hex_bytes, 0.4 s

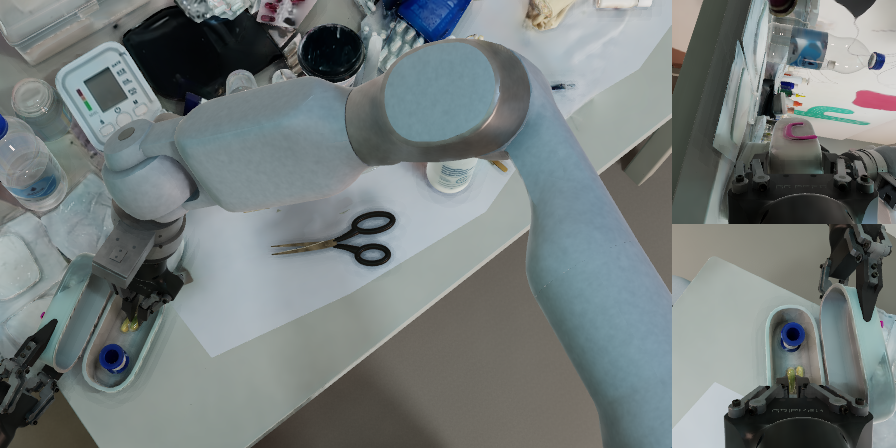R -243 1229 254, -22 92 -32, -90 -7 43, 9. L -322 1190 230, 54 -3 84, -16 -98 6, 62. Camera 1262, 0 96 29, 100 0 0

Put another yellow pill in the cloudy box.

7E98068308118037DBFFF800800800800800800CC5
